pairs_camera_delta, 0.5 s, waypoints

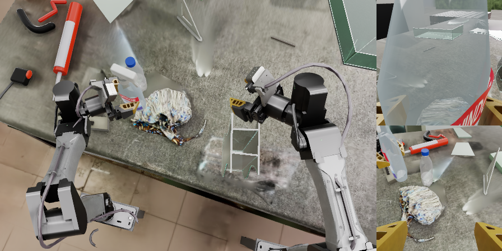R 136 -87 752, -70 -41 58, 61 -77 19, 60. L -169 -95 882, 92 -34 21, 38 89 -25, 59. Camera 1051, 0 -30 -96

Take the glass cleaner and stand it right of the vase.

R: position x=+0 y=+0 z=+0 rotation rx=-0.1 ry=+0.0 rz=+0.1 grip=+1 | L: position x=+195 y=-8 z=+1 rotation rx=+1.8 ry=+2.7 rz=+20.6 grip=-40
